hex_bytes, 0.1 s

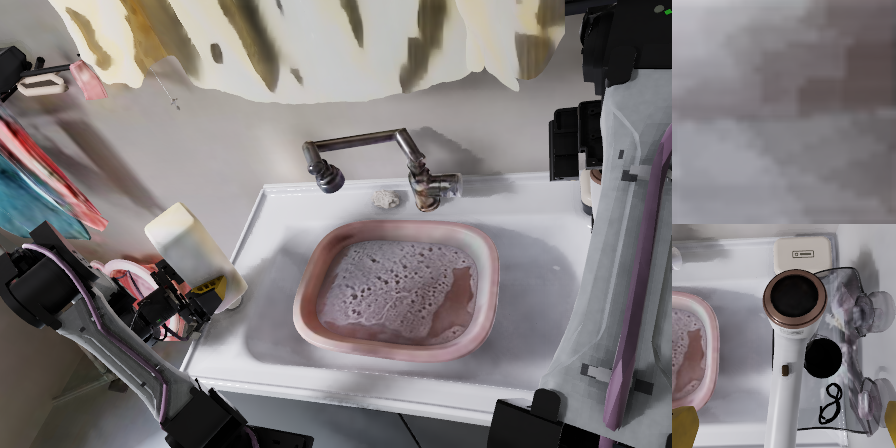R 182 393 364, 15 86 49, 97 -2 -26, 94. L -444 613 522, 77 6 64, -63 -5 77, 80. Camera 715, -23 71 66, 95 31 0

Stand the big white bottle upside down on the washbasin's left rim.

8008008008008008000008027FA800800800800959
